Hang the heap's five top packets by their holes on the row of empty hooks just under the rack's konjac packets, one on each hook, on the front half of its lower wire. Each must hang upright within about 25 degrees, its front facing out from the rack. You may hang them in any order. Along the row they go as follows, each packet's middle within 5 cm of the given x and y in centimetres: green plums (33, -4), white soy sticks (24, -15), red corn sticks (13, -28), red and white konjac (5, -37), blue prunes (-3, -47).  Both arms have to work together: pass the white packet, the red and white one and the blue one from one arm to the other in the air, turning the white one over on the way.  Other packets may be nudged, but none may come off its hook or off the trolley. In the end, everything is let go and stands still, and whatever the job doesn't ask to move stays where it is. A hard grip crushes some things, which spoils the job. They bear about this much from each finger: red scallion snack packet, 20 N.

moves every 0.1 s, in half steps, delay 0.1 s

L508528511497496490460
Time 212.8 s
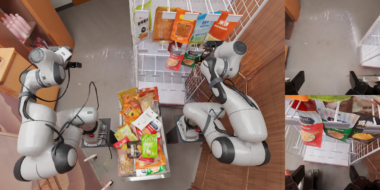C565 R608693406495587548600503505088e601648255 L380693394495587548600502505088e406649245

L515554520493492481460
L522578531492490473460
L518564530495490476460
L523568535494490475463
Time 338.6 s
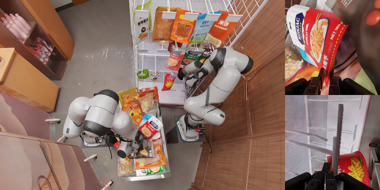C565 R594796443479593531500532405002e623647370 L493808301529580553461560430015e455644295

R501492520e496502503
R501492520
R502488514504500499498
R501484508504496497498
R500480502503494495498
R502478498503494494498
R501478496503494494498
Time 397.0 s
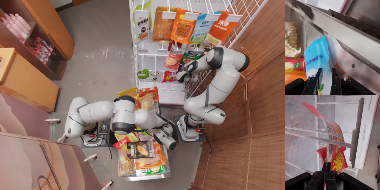C565 R594792450484591539498539408003e617644370 L526821317467577555541564435023e476676302

R505504505 L496506503
L496506503
R499502496 L496506503
R499502494 L496506503
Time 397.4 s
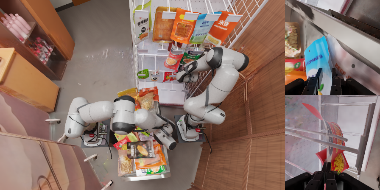C565 R594793451484590541500541409003e617645371 L526821317467577555541564435023e476676302

R499502492 L496506503
R499502492 L496506503
R499502492 L496506503
R499502492 L496506503
R499502492 L496506503
R499502492 L496506503
R499502492 L496506503
R499502494 L496506503
R499500494 L496506503
L496506503
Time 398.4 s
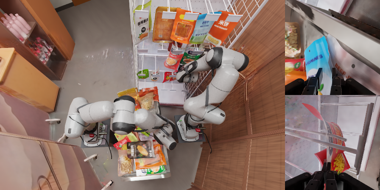C565 R594793451484590540500541409003e617645371 L526821317467577555541564435023e476676302

L496506503
L496506503
L496506503
R500498500500502500515 L496502503
R500498500500502500515 L496498503505498503490
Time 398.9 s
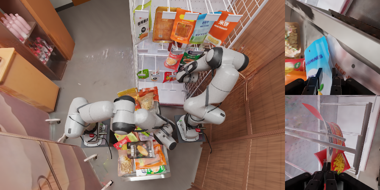C565 R594793450484590540500541409003e617645371 L526821317467577555541564435023e476676302

R500498500500502500515 L494486503512496511490
R500498500500500500505 L494476503518494516490
R501484492 L489462506525492521490
R504468485 L483450506529492522490
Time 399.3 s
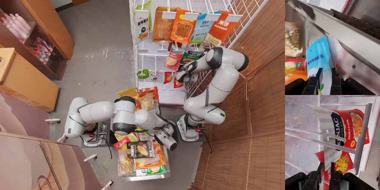C565 R594793450484590540499541409018e617645370 L526820317465574558540568438021e477678301

R506458467 L476438505532490524481
R505452449 L473426506532490524483
R503460421 L465414507530490524485
R501472403 L461404507530490526487
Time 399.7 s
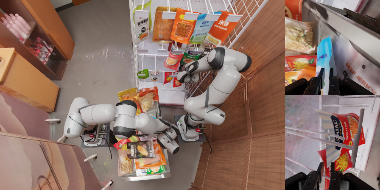C565 R595787446485590541499542409018e617641365 L524813318457561567535579450011e478682297

R496480398 L459392498527494519489
R493484402 L460384487525498509492
R491486418 L465388479521502503493
R481486422490506501500 L469374468524510497493
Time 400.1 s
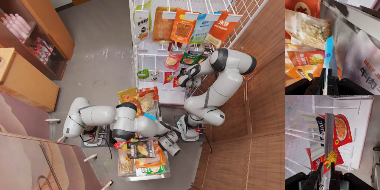C565 R596786434485591540500540408018e616636360 L521805319453551572531586459007e477681293

R469486423480512499500 L474364461529516490493
R470486442482510498500 L480380469527514490493
R460482447473516496500 L479380467531518490493
R451478450467520494500 L481382466533520487493
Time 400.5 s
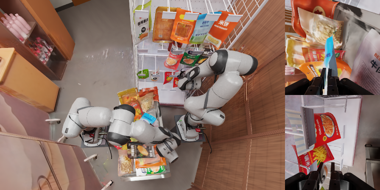C565 R592786423487594532495532405018e611631353 L519792313460544580533589468007e473673287

R438474446461526495500 L481378464538522485493
R430468445459528496500 L482374460540522482493
R432464445459528496500 L480366458540524482493
R436464446459528496500 L480362458540524482493
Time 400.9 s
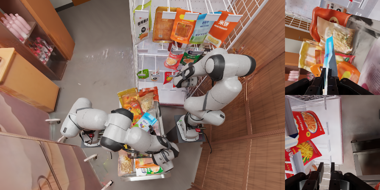C565 R582784415490598516484514402018e603627345 L517783308470533589538590479007e469669281

R457470464471522498500 L482384472531518488493
R455470464471522498500 L486412486519510493493
R448472457470524500500 L488436500510504497493
R451476466474520500500 L491448509506500499493
